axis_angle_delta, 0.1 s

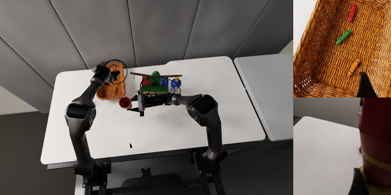R 311 98 163, 4 97 -26, 97 2 22, 43. L 503 205 147, 42 4 -91, 42 -90 15, 29. Camera -80 21 982, 47 -3 -88, -9 -100 -1

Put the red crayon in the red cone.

right position: 0.0 0.0 0.8; rotation: 0.51 -0.86 0.00 0.9; gripper: 3.0
left position: 6.3 2.8 -4.3; rotation: 0.66 -0.14 -0.74 13.6; gripper: 2.7
